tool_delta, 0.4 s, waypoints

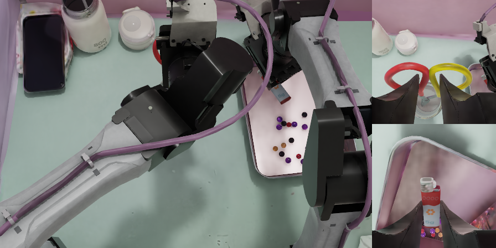R 168 893 369, -13 98 15, 85 3 52, 22. L -2 710 349, -6 43 90, 100 2 6, 27. Camera 954, 0 95 30, 100 0 0

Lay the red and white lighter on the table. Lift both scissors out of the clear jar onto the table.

R517503473497508498486 L536507493499503498473
